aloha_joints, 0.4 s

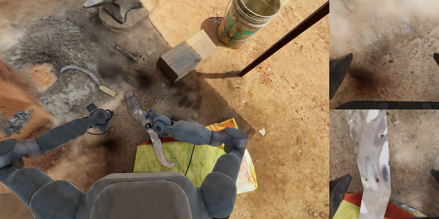R joints -19 54 -58 101 96 -41 53, 372 -51 157, 24 11 -96, 55 -84 4, 101. L joints 19 -35 51 -107 -135 -9 -72, 371 253 196, 16 14 -98, 63 -78 -1, 101. Camera 152 -6 1320, 25 -11 -96, -2 -99 10
[0.329, -0.604, 0.891, -1.875, -2.353, -0.161, -1.250, 1.00, -0.335, 0.949, -1.014, 1.770, 1.683, -0.714, 0.924, 1.00]

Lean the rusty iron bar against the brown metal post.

[0.331, -0.596, 0.891, -1.880, -2.353, -0.161, -1.246, 1.00, -0.220, 1.038, -1.138, 1.683, 1.792, -0.724, 0.905, 1.00]
